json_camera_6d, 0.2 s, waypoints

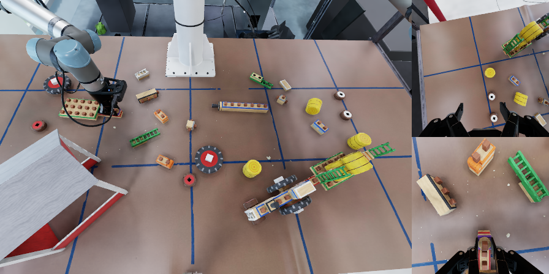R -406 -118 769, -5 42 90, -9 90 -43, 31. L 769 -148 600, -3 52 86, -99 -15 5, 87. Camera 700, 5 -42 -90
{"right": {"position": [-0.406, -0.118, 0.769], "rotation": [0.995, 0.099, 0.007, -0.086, 0.900, -0.427], "gripper": 0.031}, "left": {"position": [0.769, -0.148, 0.600], "rotation": [-0.152, 0.844, -0.515, -0.988, -0.148, 0.050], "gripper": 0.087}}

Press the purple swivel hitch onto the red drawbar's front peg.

{"right": {"position": [-0.406, -0.117, 0.770], "rotation": [0.995, 0.099, 0.007, -0.087, 0.900, -0.426], "gripper": 0.021}, "left": {"position": [0.769, -0.148, 0.600], "rotation": [-0.152, 0.843, -0.515, -0.988, -0.148, 0.050], "gripper": 0.087}}
